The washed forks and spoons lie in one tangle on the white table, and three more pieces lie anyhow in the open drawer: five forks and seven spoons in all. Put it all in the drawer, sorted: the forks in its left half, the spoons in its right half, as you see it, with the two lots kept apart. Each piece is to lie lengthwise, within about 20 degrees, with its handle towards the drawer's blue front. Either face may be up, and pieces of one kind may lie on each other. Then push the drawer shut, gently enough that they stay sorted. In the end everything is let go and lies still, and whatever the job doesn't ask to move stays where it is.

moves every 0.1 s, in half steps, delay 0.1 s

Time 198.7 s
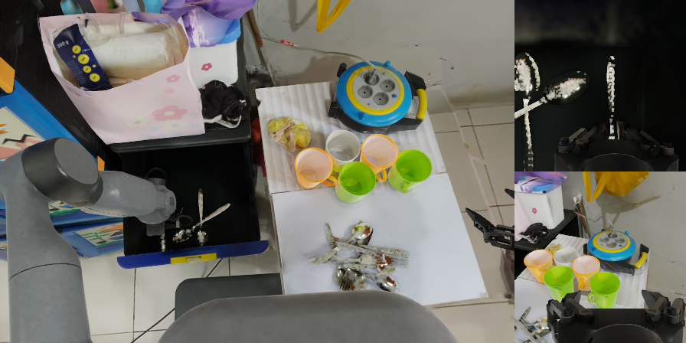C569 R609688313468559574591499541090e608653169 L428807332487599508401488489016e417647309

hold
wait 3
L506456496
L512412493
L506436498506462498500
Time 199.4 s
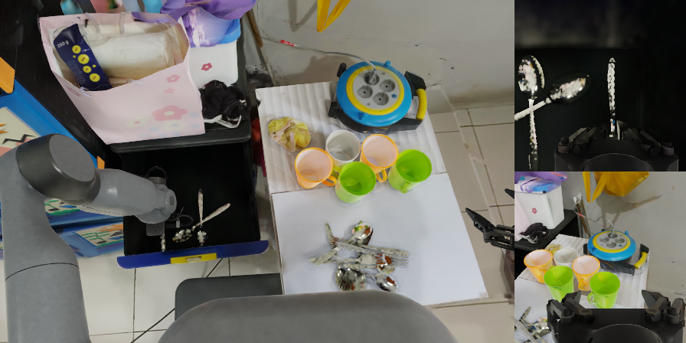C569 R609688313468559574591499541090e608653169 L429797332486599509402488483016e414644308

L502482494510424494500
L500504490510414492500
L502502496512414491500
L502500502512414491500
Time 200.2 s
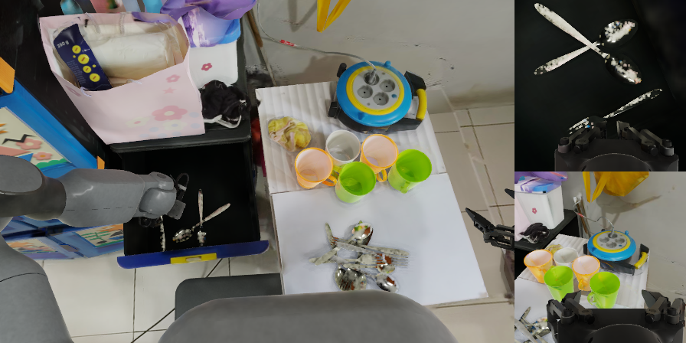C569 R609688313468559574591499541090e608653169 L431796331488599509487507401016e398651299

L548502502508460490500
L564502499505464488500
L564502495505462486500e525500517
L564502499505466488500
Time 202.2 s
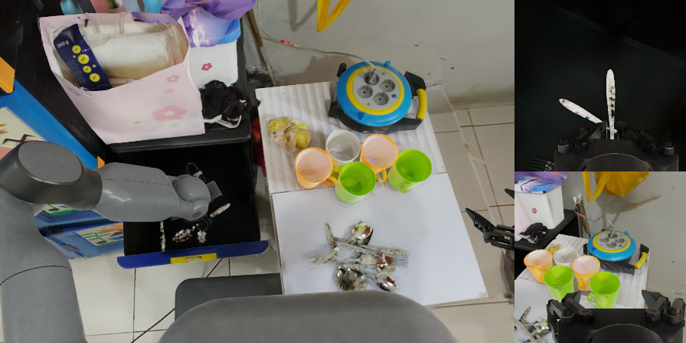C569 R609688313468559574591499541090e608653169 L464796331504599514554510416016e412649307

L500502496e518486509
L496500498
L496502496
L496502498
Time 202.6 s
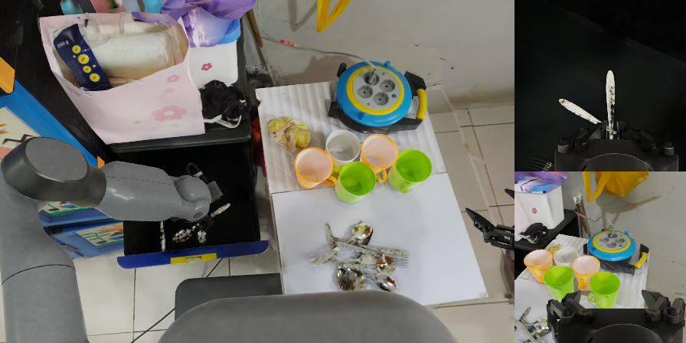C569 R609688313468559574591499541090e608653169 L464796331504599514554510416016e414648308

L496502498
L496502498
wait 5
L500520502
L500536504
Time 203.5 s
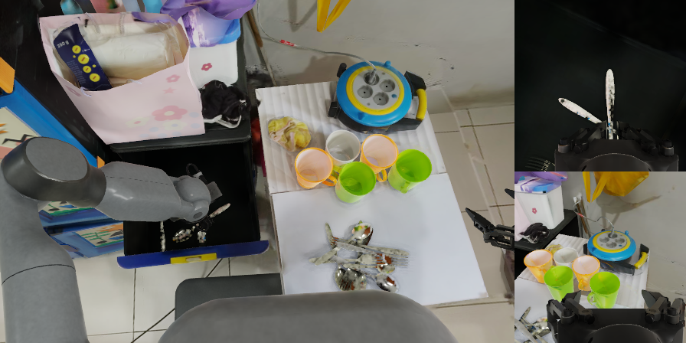C569 R609688313468559574591499541090e608653169 L464798332504599514554510416016e416649309

L500540502e539516510
L498522502e537498512
L496516506
L496518506
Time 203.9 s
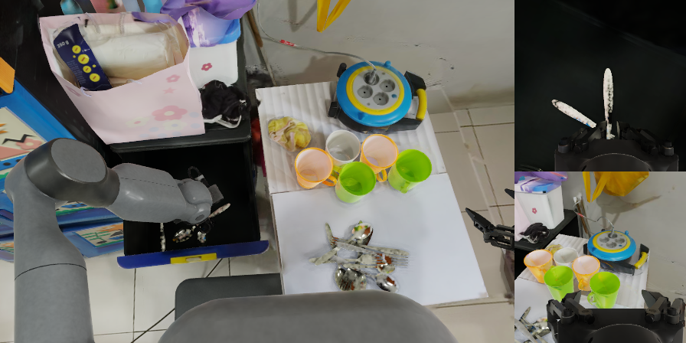C569 R609688313468559574591499541090e608653169 L464803332504599514554510416016e420651309

L500520502
L500516500
L500512502e518502503
L500512500e518502505
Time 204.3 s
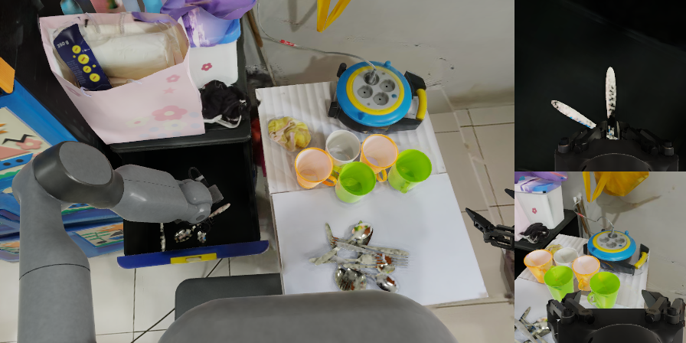C569 R609688313468559574591499541090e608653169 L464806332504599514554510416016e422654310

L500510502
L498512502
L502510500
L500506500
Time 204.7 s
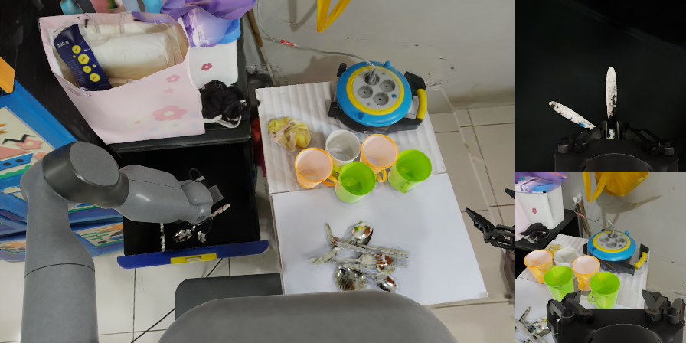C569 R609688313468559574591499541090e608653169 L464808333504599514554510416016e424654310

L500504498
L500504496
L500504496
L502504496
L500504496
L500504496
L500504496
L500504496
L500504496
L500504496
L500504496
L500504496
L500506496498500500483
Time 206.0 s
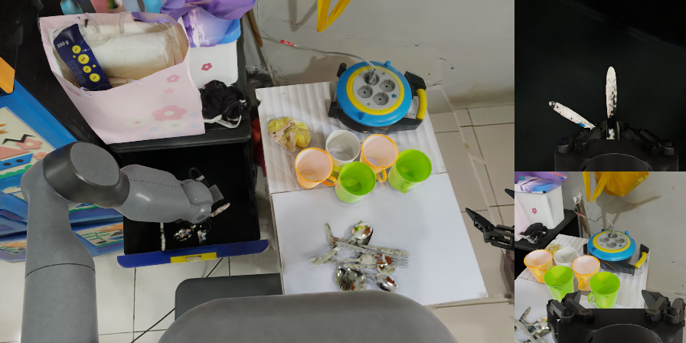C569 R609688313468559574591499541090e608653169 L464808333504599514554510416013e424654310

L500506496498500500483
L498504498500500500489
L500504496500500500489
L500504496500500500489
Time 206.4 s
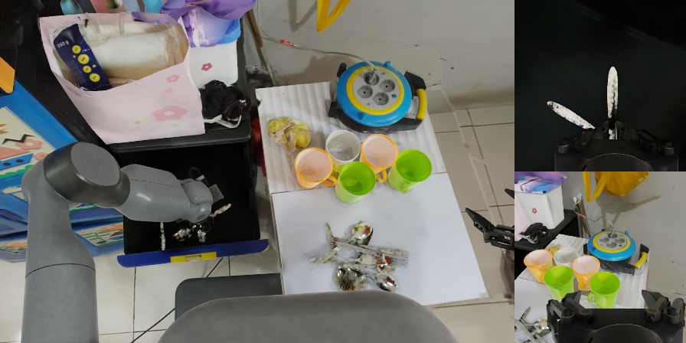C569 R609688313468559574591499541090e608653169 L464808333504599514554509416011e423653310

L500504496
L500504496
L500504496
L500504496
L500504496
L500504496
L500504496
L500504496
L500504496
L500504496
L498494496
L498482494
L498444490
L497414488
L504442492502544506490
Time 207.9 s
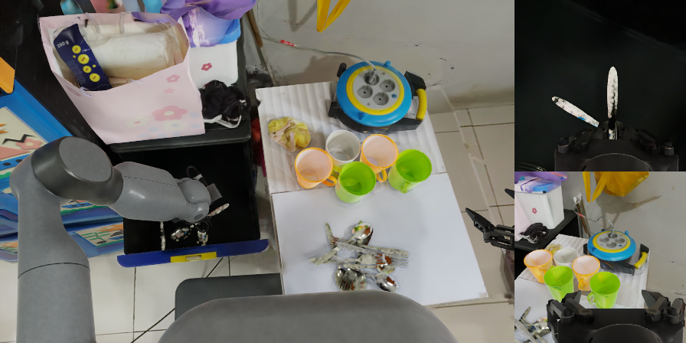C569 R609688313468559574591499541090e608653169 L463797332504599515548511413011e425646311

L508482492502586510490
L501502488501598514490
L492500496503596516490
L494498498505596516490e534486506
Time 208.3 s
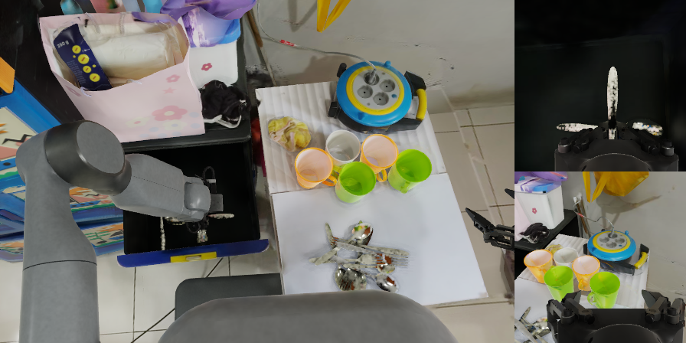C569 R609688313468559574591499541090e608653169 L464796331505599514488514402011e432639313

L494500496503598516490e522492503
L498500494501594512490
L502498496503596512490
L514502503502568506490e508502500
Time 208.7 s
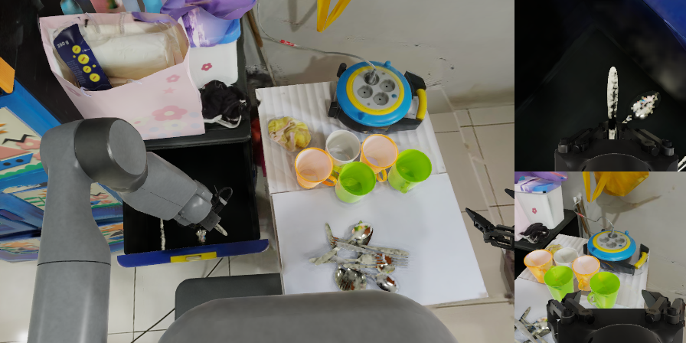C569 R609688313468559574591499541090e608653169 L464796331505599513420511441011e440637314

L536508502500538498490e490514500
L552508510500530492490
L554506510500532490490
L553506514502534490490e490518498
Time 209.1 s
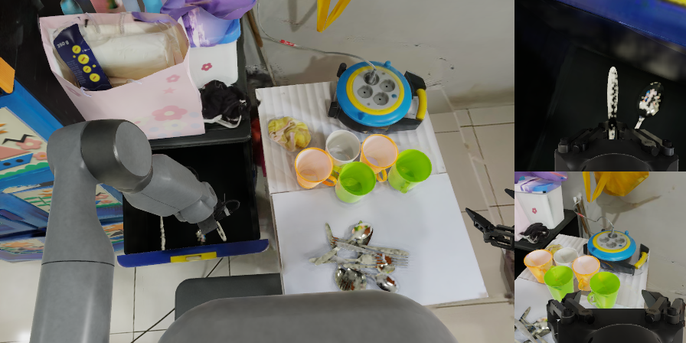C569 R609688313468559574591499541090e608653169 L472797332512599510409515461011e441638314

L551506512502532492490e482522499
L553508512504530490490
L551510512504528490490
L530508507502518496490e482522497
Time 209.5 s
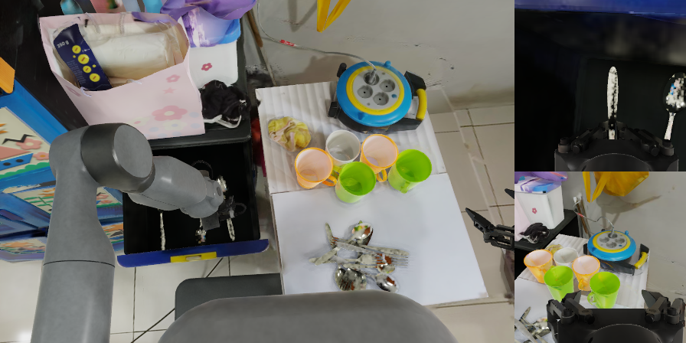C569 R609688313468559574591499541090e608653169 L482799334520598508403521485011e439643314

L514516505502510498490e466534496
L514522503
L514524499500504498490
L512518501e476534493
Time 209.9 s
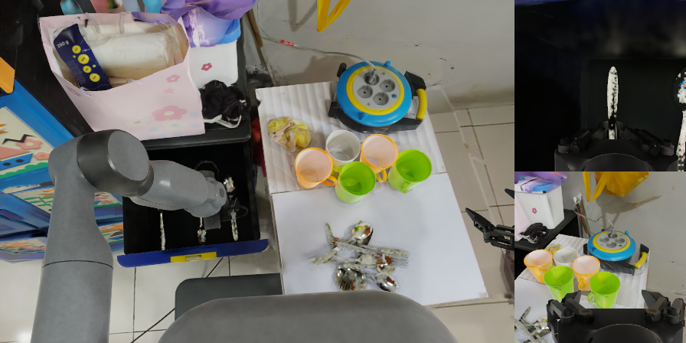C569 R609688313468559574591499541090e608653169 L484803335521597508403522489011e437648313

L510514502500504498490e464534492
L508512502
L510508504502502498490
L508510502
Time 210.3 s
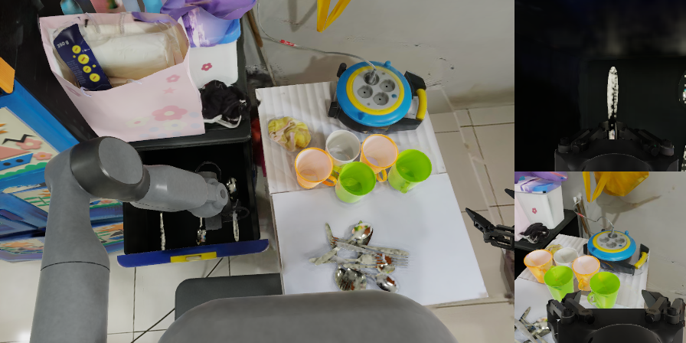C569 R609688313468559574591499541090e608653169 L485806335522597507403522492011e433653312

L510510502e480526491
L506510502500502498490e473526489
L506504502
L506500502
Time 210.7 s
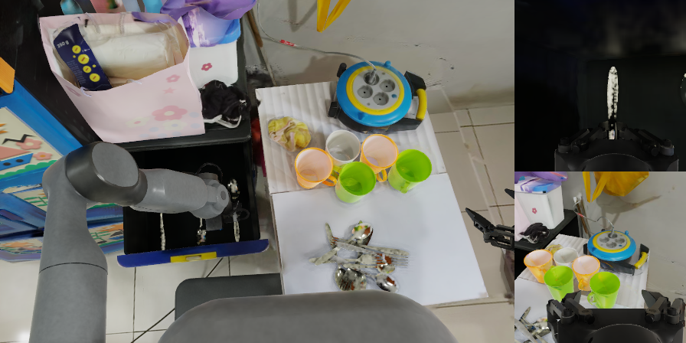C569 R609688313468559574591499541090e608653169 L485807335522597507403523493011e431656311

L506498502
L504500500
hold
hold
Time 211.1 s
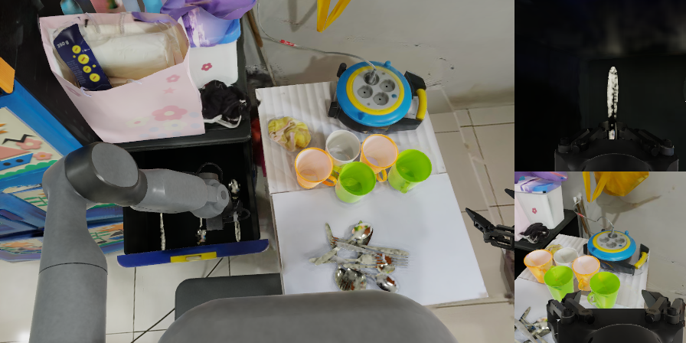C569 R609688313468559574591499541090e608653169 L486807335523597507403523493011e431656311

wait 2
L502500502500500500514
L502500502500500500510
L500500500500500500508
hold
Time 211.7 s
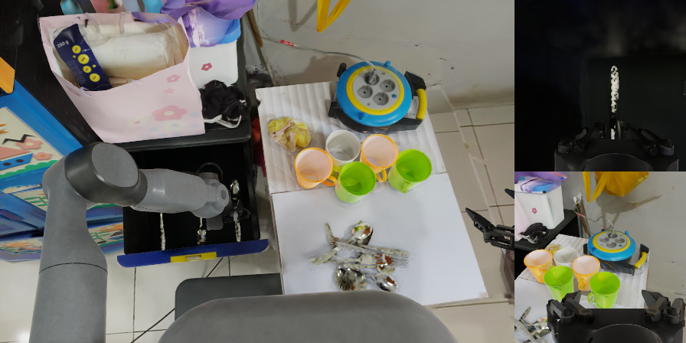C569 R609688313468559574591499541090e608653169 L486807335523597507403524493019e430656311

hold
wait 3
L482458493500500502500
L465418488500500504500
L446436490503500512500
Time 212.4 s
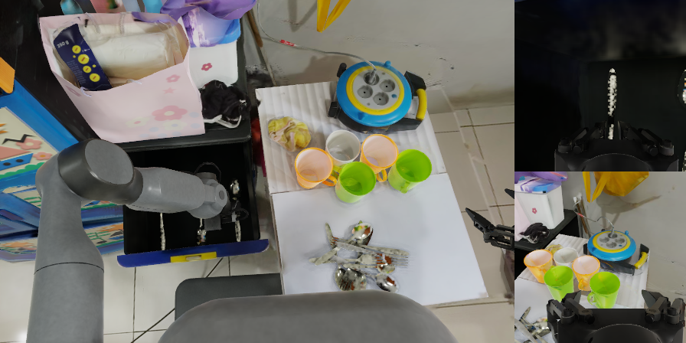C569 R609688313468559574591499541090e608653169 L482799335521597508403522492019e428651311

L435478483501502518500e468474495
L433498477499502518500e468494493
L457496490500500510500
L470496493500500508500
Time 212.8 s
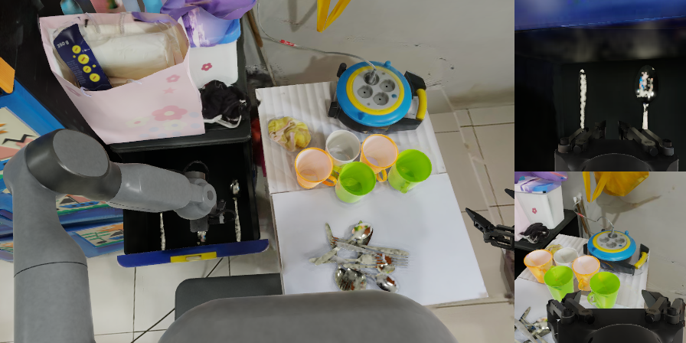C569 R609688313468559574591499541090e608653169 L470797332511599509401511494019e422645311

L464498494500500510500
L464498494500500510500
L472498495500500508500e480504493
L476498497502500506500e476508493
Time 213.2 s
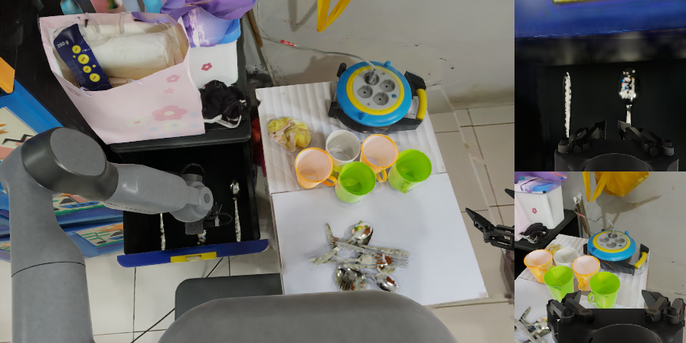C569 R609688313468559574591499541090e608653169 L463796331504599509400504494019e421644311

L486500495
L492500494500500502500
L488500497500500504500
L486500497
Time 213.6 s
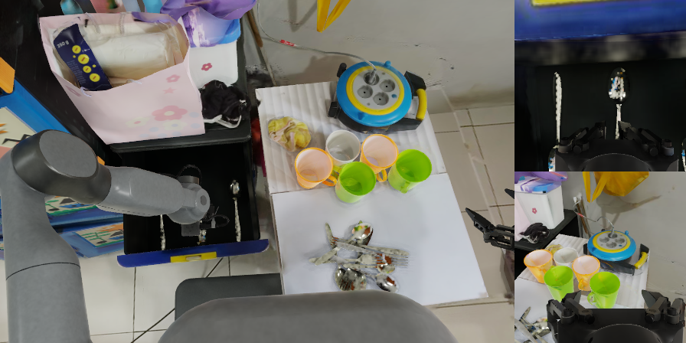C569 R609688313468559574591499541090e608653169 L460796330502600510400502494019e418644310

L488498499500500504500
L488498501
L492500498e488506497
L496500500e488506497
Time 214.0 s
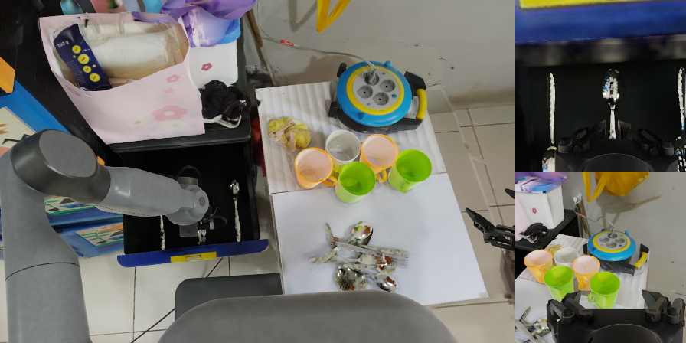C569 R609688313468559574591499541090e608653169 L458796330500599510400500494019e418644310

hold
hold
hold
hold
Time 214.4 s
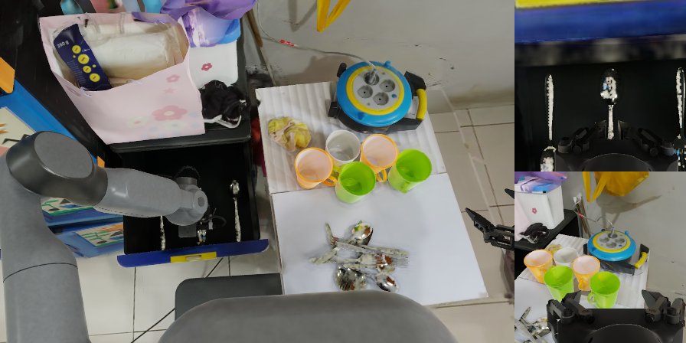C569 R609688313468559574591499541090e608653169 L458797330500600510400501493019e417646309

L500518504
L500534508
L498538510
L498526510
L498522508
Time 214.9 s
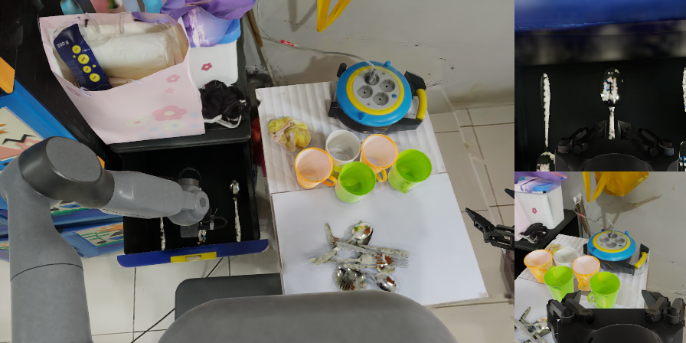C569 R609688313468559574591499541090e608653169 L458803331500600510400501493019e418650309

L498520504
L498518502
L498514504
L498512504
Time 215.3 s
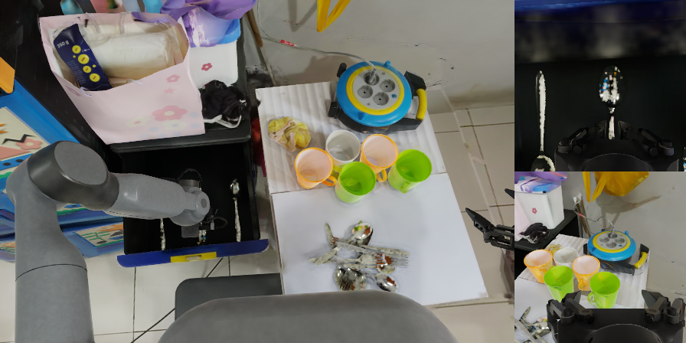C569 R609688313468559574591499541090e608653169 L458806332500600510400501493019e420653309

L498512504
L498512502
L500512500
L498506500
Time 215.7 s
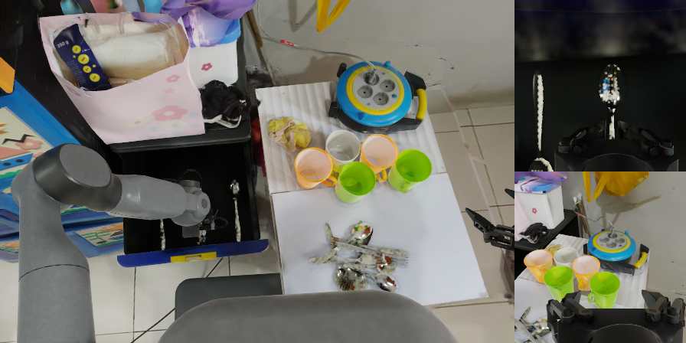C569 R609688313468559574591499541090e608653169 L458808332500600510400501493019e420655309

L498504500
L500504498
L500504498
L498504498
L500504498
L500504498
L498504498
L500504498
L500504498
L500504498
L500504498
L500504498
L500504498500500502480
L500506498500500502480
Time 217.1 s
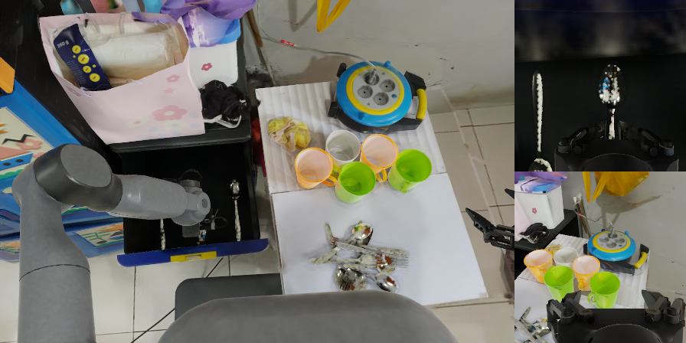C569 R609688313468559574591499541090e608653169 L458808332499599510400500493009e421655309

L500504498500500500489
L498502500500500500493
L498502500500500500493
L498504500500500500493
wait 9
L498492498
L498480496
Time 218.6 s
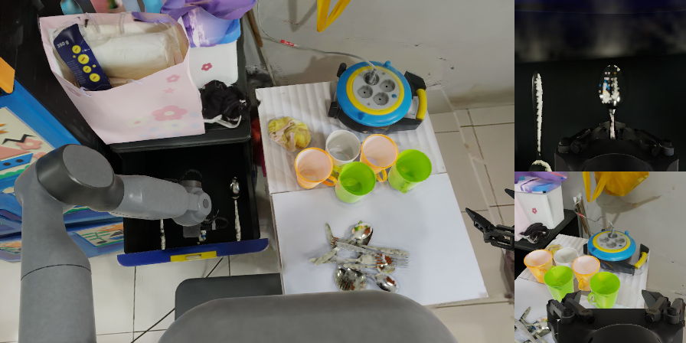C569 R609688313468559574591499541090e608653169 L458807332499600510400500494007e420652309

L498444494
L500414492
L504442496500454494493
L506482496501410488493
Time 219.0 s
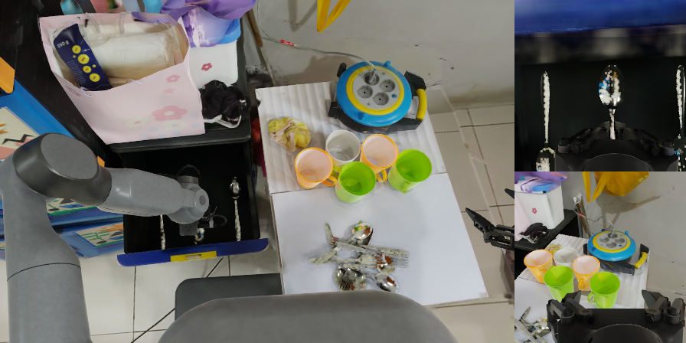C569 R609688313468559574591499541090e608653169 L458796332499599510402501479007e415648308

L502502494501398488493
L504500498499398488493
L506500502501398488493e471532479
L502500504501398488493e475530479
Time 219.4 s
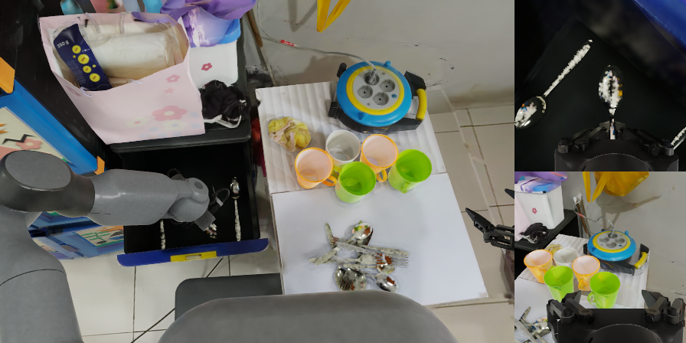C569 R609688313468559574591499541090e608653169 L459796331500599510454509412007e405656303

L500500504502400490493
L498500506502398490493
L504500502501398488493
L490496510504388492493e529460527
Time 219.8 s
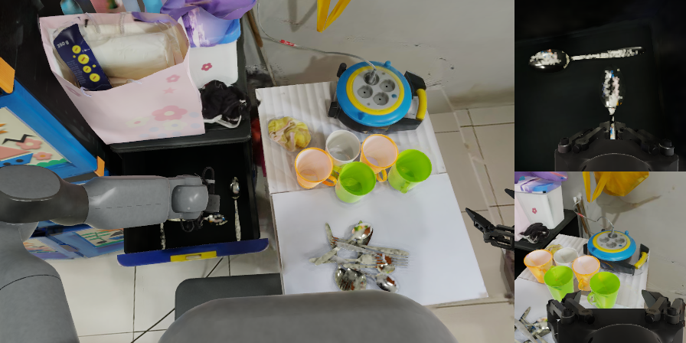C569 R609688313468559574591499541090e608653169 L461796330503599510517509402007e403659300

L480498509502372494493e496496498
L480500505502362494493e471526477
L482500501500356490493e460540466
L484500495497356488493e460540464
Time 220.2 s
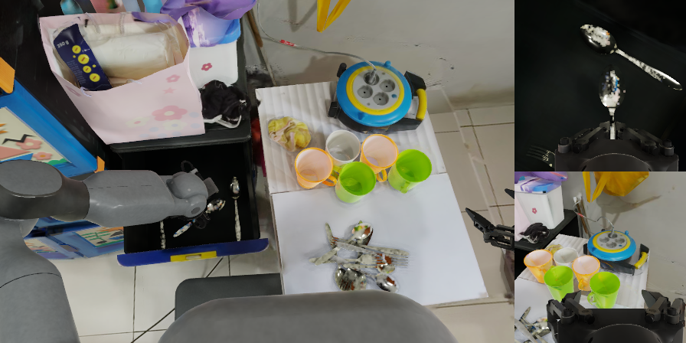C569 R609688313468559574591499541090e608653169 L461796332501599513582506443007e402660300

L506504504498394490493e487528483
L533506511498434490493
L549506520499464488493
L549506524501468488493e533500519
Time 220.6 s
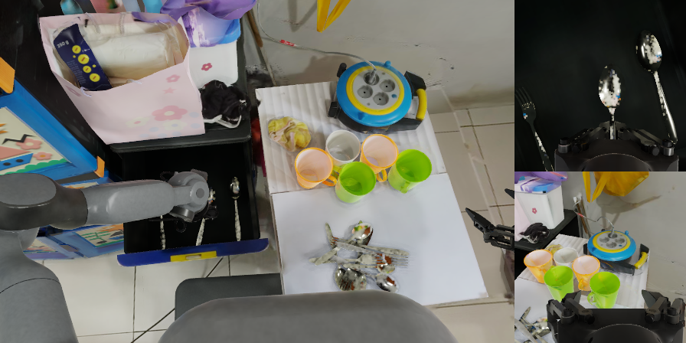C569 R609688313468559574591499541090e608653169 L466797334503599512599499483007e402664298

L547510524502468490493e539494524
L539508522502474492493
L521508515500484496493
L510516508500492498493e529492517
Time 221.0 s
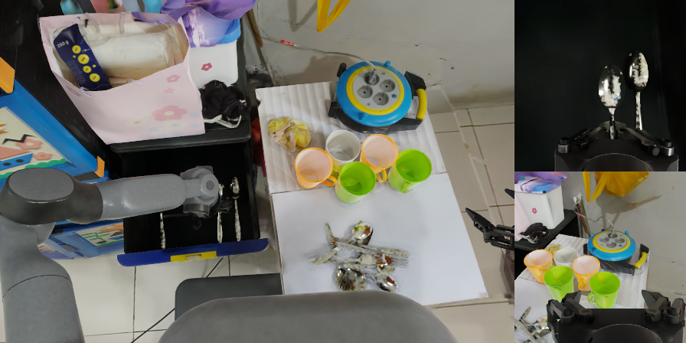C569 R609688313468559574591499541090e608653169 L474799337507599513600492502007e408665301

L510522508500494498493e535486522
L498524506500496500493
L496520506
L500518502500496500493e523494511
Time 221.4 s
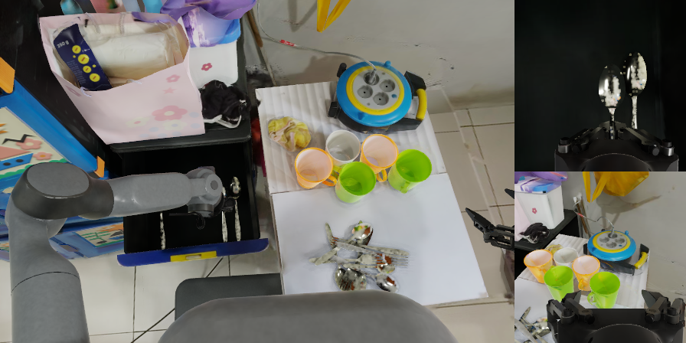C569 R609688313468559574591499541090e608653169 L477803338509599513599490506007e413664304

L504514502e527490515
L498510506
L496510506500498500493
L500512502
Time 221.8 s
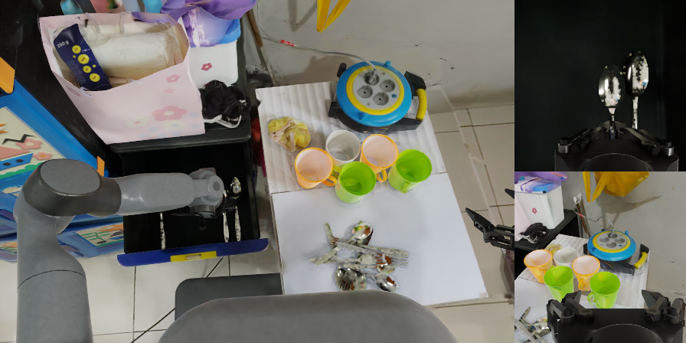C569 R609688313468559574591499541090e608653169 L477805339509599513599490507007e415664304

L502510500500496500493
L502506500
Le508494506
Le508492506
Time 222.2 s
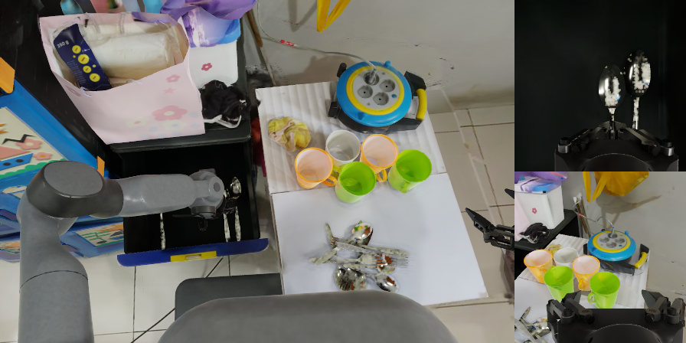C569 R609688313468559574591499541090e608653169 L477807339509599513599490509007e416665304

hold
hold
hold
hold
L500500502500500500514
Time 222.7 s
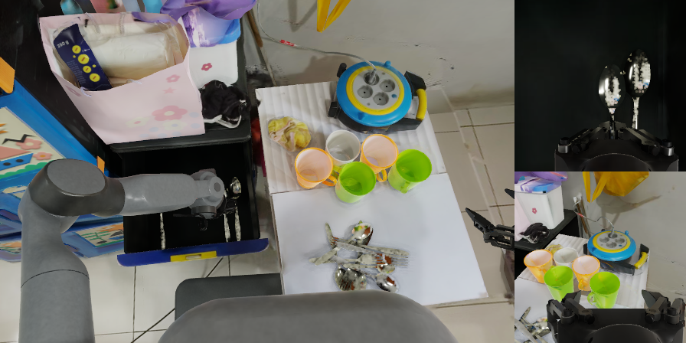C569 R609688313468559574591499541090e608653169 L477807339509599513599490509008e417664305

L500500502500500500510
L500500500500500500507
hold
hold
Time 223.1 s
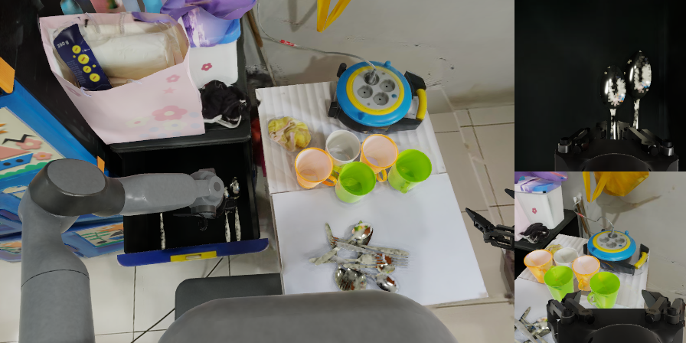C569 R609688313468559574591499541090e608653169 L477807339509599513599490509016e415662305

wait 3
L498454494
L493410488
L498432494504546504500
L508478494508590510500
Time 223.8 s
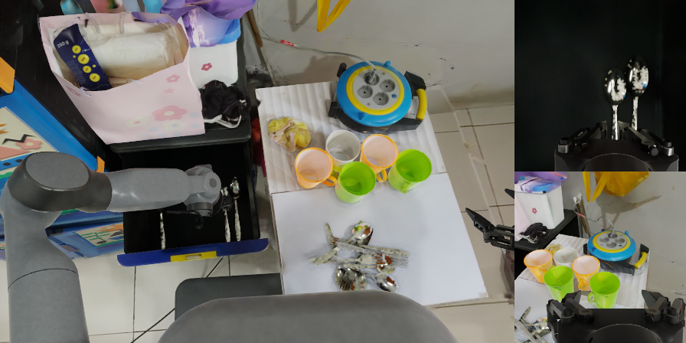C569 R609688313468559574591499541090e608653169 L476795338510599514599492485016e416655307

L500502490509600516500
L496502496509600516500
L494500498509600514500
L492500500509600516500
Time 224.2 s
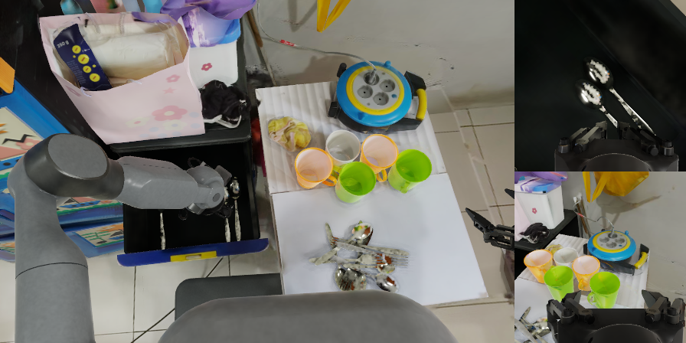C569 R609688313468559574591499541090e608653169 L477795337511599514561504421016e426646312

L490500500509600516500
L496500500509600516500
L490500498511600516500e534484504
L494500496509600514500e522490503
